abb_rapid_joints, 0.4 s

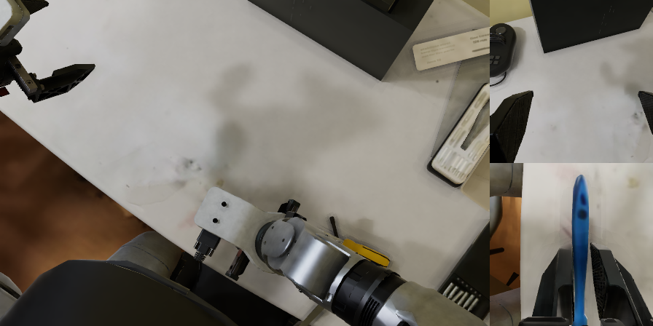R joints -56 -21 92 8 39 39 8, 163 25 32, -2 39 -92, 100 5 0, 11. L joints 5 28 43 -28 4 51 -73, 233 275 219, 74 -33 -58, -39 -92 3, 82. Camera 111 -10 845, 16 9 -98, 50 -86 0
T_ROB_R: MoveAbsJ [-56.1,-21.2,92.4,7.8,39.3,38.8,8.0], vmax, fine, tool0;
T_ROB_R: g_MoveTo 11.3;
T_ROB_L: MoveAbsJ [4.8,28.5,43.5,-28.2,4.2,50.6,-73.2], vmax, fine, tool0;
T_ROB_L: g_MoveTo 82.2;

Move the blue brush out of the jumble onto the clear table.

T_ROB_R: MoveAbsJ [-54.2,-19.1,93.9,13.5,37.3,34.9,9.5], vmax, fine, tool0;
T_ROB_R: g_MoveTo 0.0;
